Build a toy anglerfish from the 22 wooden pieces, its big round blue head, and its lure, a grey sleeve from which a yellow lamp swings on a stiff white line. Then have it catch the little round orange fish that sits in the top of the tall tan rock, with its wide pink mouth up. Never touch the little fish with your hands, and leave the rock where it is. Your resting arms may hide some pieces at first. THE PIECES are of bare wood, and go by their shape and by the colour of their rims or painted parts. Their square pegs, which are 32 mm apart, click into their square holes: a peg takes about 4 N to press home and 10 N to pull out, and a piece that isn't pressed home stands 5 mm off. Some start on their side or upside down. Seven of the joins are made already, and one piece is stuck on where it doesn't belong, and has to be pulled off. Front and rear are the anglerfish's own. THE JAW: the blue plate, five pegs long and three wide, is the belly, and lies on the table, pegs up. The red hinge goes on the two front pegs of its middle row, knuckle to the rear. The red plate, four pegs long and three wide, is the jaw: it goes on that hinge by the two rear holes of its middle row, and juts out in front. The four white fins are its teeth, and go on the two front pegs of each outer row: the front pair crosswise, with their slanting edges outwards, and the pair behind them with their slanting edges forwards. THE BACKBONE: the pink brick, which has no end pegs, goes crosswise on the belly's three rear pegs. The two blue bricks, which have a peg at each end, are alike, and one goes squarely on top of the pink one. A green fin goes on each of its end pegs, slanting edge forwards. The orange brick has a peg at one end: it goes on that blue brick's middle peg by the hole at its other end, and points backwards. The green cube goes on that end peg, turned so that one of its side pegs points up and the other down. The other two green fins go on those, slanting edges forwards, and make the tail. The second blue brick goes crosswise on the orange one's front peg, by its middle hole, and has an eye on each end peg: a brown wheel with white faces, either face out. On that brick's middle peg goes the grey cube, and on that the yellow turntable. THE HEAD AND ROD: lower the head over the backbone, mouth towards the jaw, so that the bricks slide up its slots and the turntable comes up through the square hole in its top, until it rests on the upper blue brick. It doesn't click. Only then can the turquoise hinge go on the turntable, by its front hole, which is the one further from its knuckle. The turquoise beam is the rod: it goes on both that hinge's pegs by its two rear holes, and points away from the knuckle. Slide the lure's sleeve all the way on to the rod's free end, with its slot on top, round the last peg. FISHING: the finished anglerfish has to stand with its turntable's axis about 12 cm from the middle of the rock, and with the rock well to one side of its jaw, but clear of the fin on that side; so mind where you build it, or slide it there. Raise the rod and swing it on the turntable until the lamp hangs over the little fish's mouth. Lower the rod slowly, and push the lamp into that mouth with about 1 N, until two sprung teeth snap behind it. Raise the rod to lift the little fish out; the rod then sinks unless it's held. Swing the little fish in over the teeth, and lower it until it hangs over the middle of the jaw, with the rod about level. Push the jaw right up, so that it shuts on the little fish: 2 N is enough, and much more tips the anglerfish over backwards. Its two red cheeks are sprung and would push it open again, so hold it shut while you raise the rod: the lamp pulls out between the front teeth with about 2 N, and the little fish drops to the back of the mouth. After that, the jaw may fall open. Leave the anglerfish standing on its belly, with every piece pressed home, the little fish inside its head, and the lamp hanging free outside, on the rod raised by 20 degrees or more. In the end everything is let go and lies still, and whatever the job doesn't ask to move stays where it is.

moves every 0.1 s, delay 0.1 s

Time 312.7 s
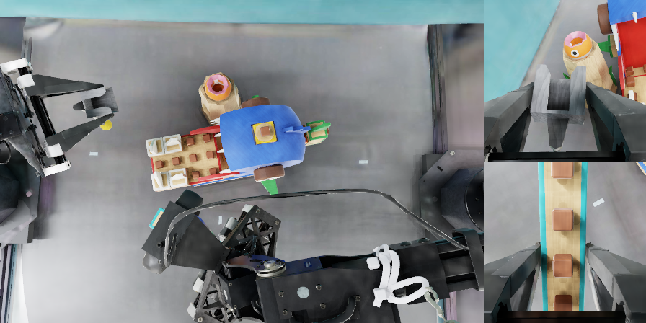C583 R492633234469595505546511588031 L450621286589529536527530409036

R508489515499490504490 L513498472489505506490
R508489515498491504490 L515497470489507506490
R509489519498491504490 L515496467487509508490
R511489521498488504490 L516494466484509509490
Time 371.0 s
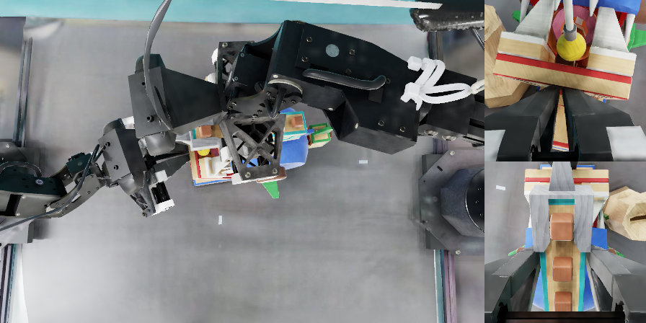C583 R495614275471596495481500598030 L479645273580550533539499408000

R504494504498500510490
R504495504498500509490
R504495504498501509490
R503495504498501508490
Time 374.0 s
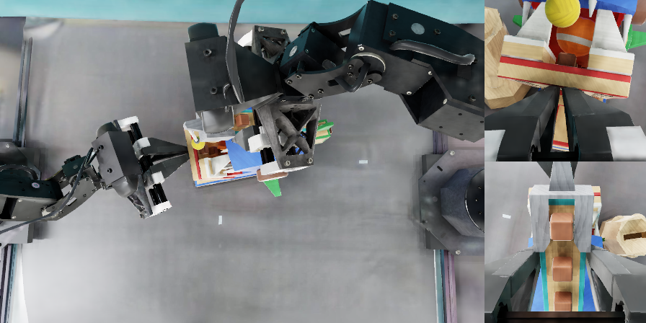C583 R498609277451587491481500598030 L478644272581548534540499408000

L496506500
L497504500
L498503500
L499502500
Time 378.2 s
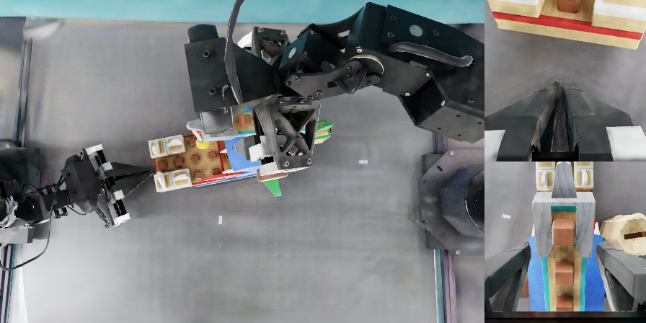C583 R498610277451587491482500598049 L453675267579549536541500409000

hold
R504493501 L499490501498500500500
R508487501 L500480500496500500500
R513478503 L500470500489500499540
R516471505 L499466500483500499540
R523476502501503501510 L498461501483502500540
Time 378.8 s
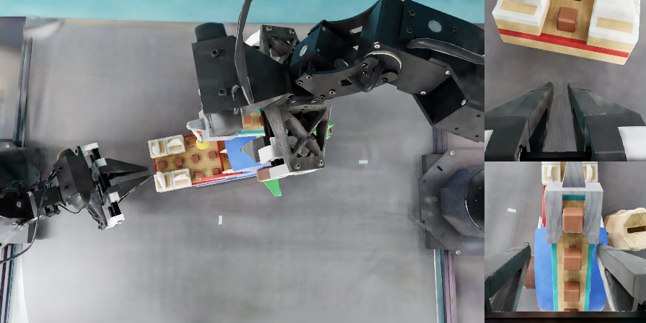C583 R501606276452587490480501598049 L453669266580552531541491409020

R529483498500504500510 L497459500485505501530
R524492497500504499506 L499469499490505501517
R526502492500504498500 L499469499495506502507
R531508488500505497500 L501463497497508503500
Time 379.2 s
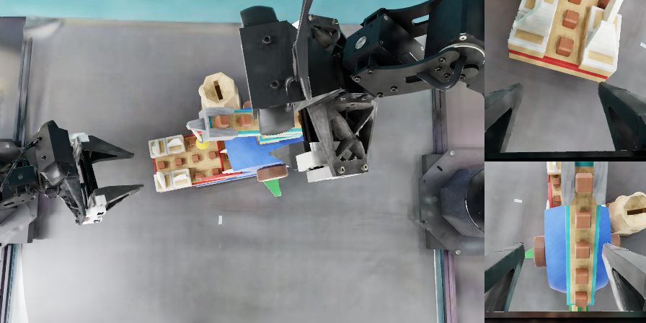C583 R510599274451587492484500599059 L450658265580558518538476411059

R525508488500503498500 L504465498498507502500
R526508485501503498500 L504466497499508503500
R516508492 L504473499502505504500
R521508489500502498500 L502467499504507506500
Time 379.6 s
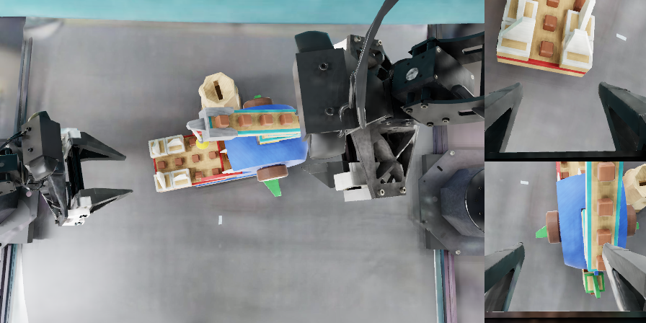C583 R519601270452588495488500599059 L449649263578562508530473409059

R517508491 L502470501506507505500
R523508487500503498500 L499471498506509507500
R528511484500504497500 L497472495507510509500
R523510486501503497500 L498475495506508508500
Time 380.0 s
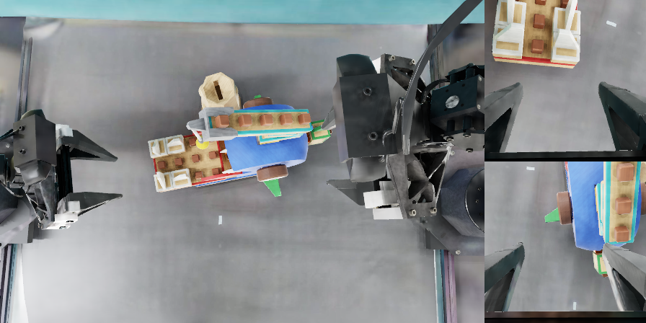C583 R528602266453588496492500600059 L447642261572570503524480405059

R524512486501503497500 L497479493506508509500
R525514487500503496500 L496482491505509509500
R522513488500502496500 L497484492504508508500
R518514490500502496500 L498482494505508507500
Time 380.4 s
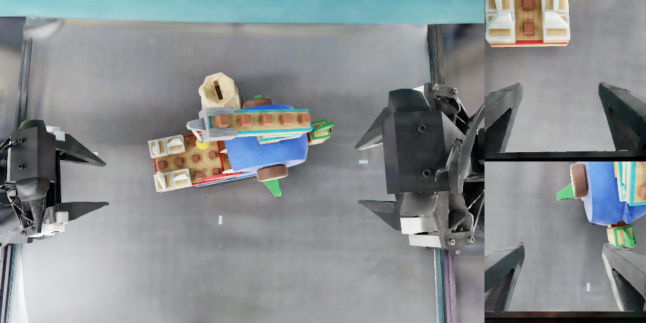C583 R536603261454589498495500600059 L444639259563578500517486402059

R514515493500502496500 L500480496505507507500
R512515494501502497500 L501479496505507507500
R509514495501502497500 L502480497504506505500
R504511497501501497500 L504485499503504502500
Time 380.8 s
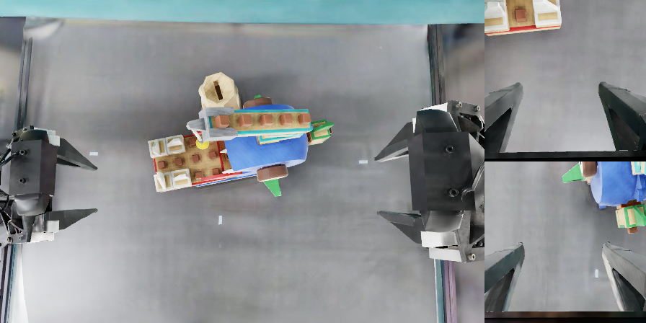C583 R543606257455589499498500600059 L441636256553585498509492401059

R502510498 L505485500503503502500
R502510499 L505483500504503504500
R503511499500501497500 L504482499504504505500
R503511498500501497500 L504482499504504505500
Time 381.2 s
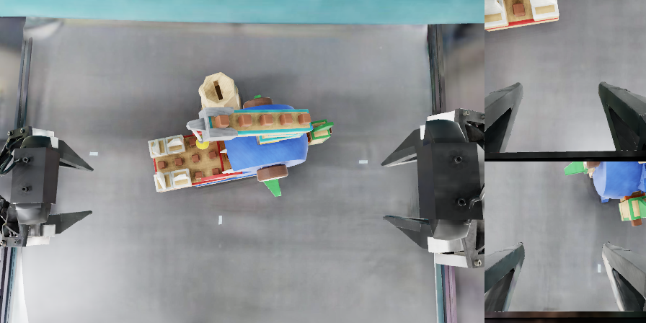C583 R545608256456590500499499600059 L441634256549587499506495400059

R503511498500501497500 L504482499504504504500
R501510498 L504484499503503503500
R499508500 L505487500
R497507501 L506488501
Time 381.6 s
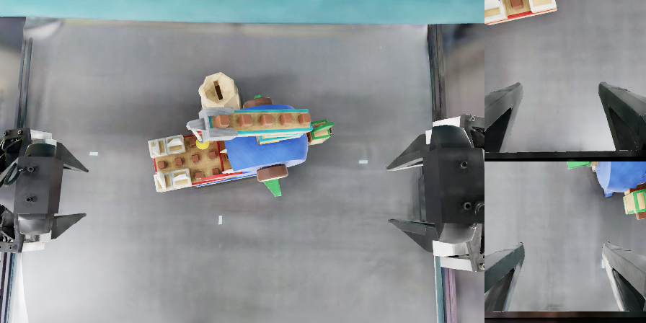C583 R548609255456590500499500600059 L440632255542591500502499400059

R497507501 L507489501
R497507501 L507489501
R497507501 L507489501
R497505501 L504493501
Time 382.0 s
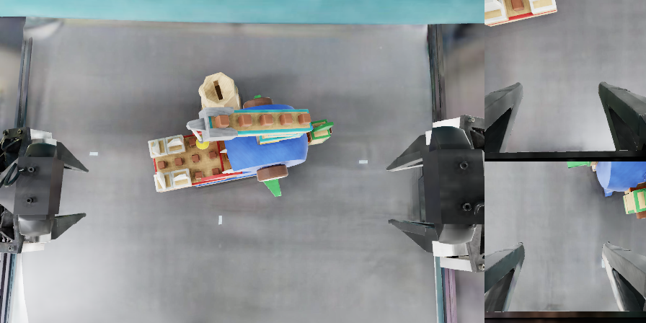C583 R548609255456590500500500600059 L440631255541591500502499400059

R498503501 L503496500
R499502500 L501498500
hold
hold
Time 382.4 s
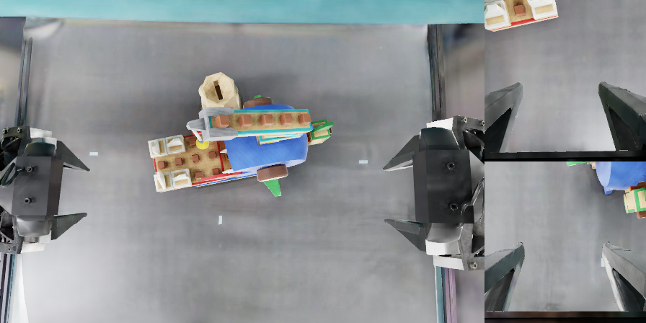C583 R547611255458591500500500600059 L441629255542591500501500400059

hold
hold
hold
hold
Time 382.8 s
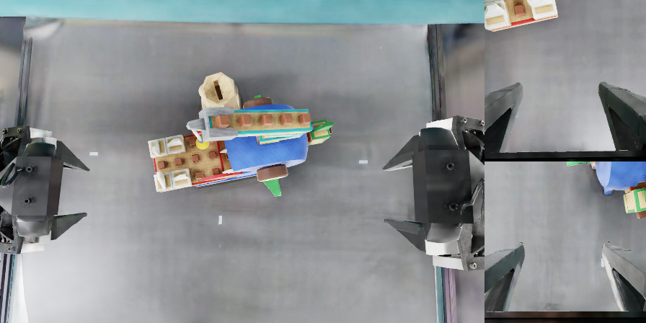C583 R547611255458591500500500600059 L441629255542591500501500400059

hold
hold
hold
hold
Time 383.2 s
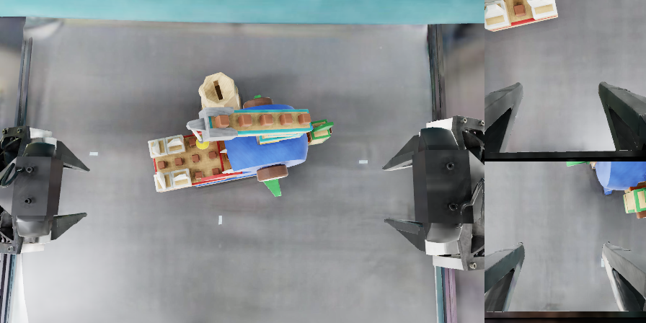C583 R547611255458591500500500600059 L441629255542591500501500400059

hold
hold
hold
hold
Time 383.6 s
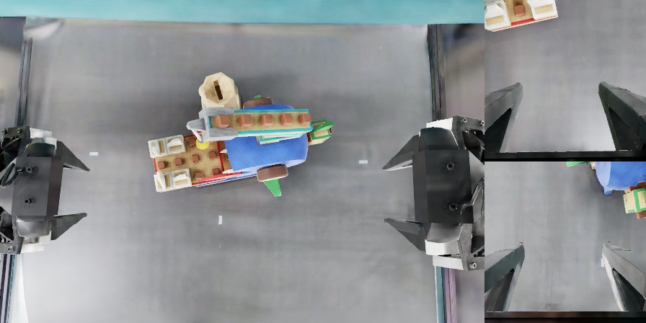C583 R547611255458591500500500600059 L441629255542591500501500400059

done
